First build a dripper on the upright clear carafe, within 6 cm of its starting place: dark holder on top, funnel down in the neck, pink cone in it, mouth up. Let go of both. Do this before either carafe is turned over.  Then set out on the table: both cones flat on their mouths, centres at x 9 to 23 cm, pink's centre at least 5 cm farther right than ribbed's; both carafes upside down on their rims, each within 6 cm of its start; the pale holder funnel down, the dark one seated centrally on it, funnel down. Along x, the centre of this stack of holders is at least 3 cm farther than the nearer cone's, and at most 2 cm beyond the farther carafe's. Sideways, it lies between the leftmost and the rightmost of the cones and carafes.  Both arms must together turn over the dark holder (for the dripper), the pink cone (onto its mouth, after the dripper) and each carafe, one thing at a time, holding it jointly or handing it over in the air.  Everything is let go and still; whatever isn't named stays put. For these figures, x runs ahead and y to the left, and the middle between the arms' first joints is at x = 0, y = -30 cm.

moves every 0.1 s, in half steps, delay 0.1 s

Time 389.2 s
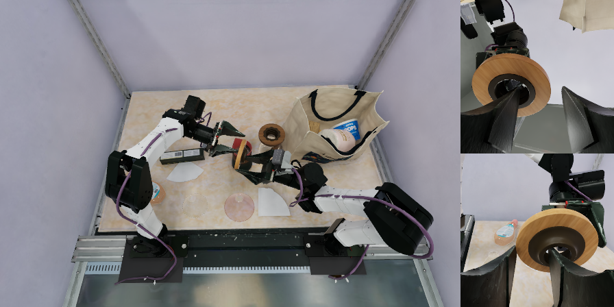C559 R500672343407472522527485595041 L504674360591535478531478593053

R498496500 L512488496
R498496500 L506486499506498497500
R500496500 L502484500506498497500
L500486498506498497500
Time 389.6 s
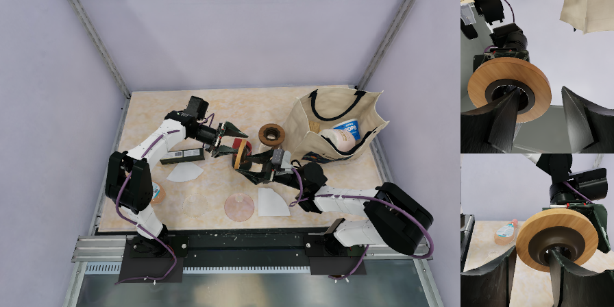C559 R500672343407472522527485595041 L506675360591535478531479593053

L500484498506498499500
L500486498
L500486498
L500490500
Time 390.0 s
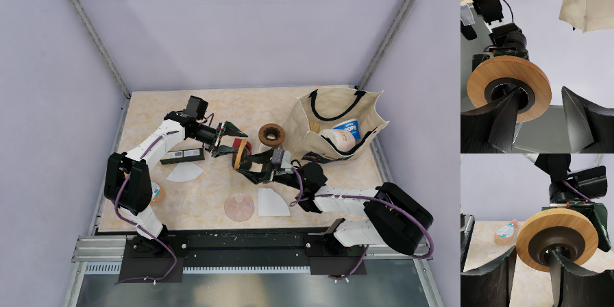C559 R500672343407472522527485595041 L506674359591535479530477593053

L500496500502500500494
L500500502500500500494
L500500502500500500495
hold
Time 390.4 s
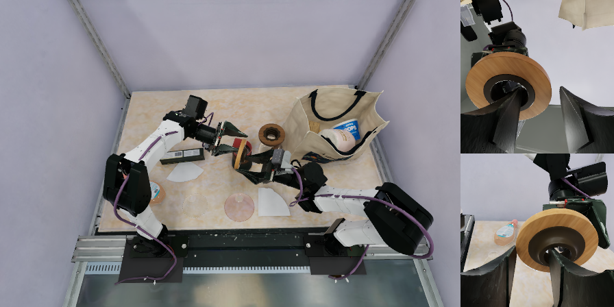C559 R500672343407472522527485595041 L506673359591535479530476592048

hold
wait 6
L500500502500500500460
L500500500500500500460
L500500500500500500465
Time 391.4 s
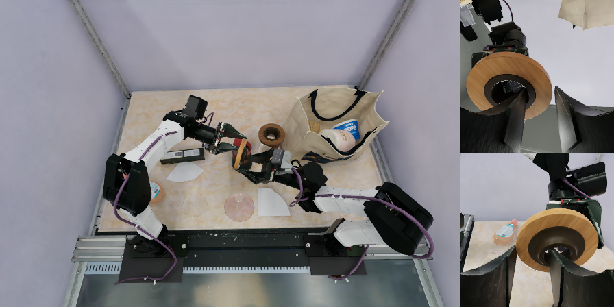C559 R500672343407472523528485595041 L506673359591535479530476592034

L500500502500500500468
L500500502500500500468
L500500502500500500468
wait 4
R500500498500500500514
R500500498500500500510
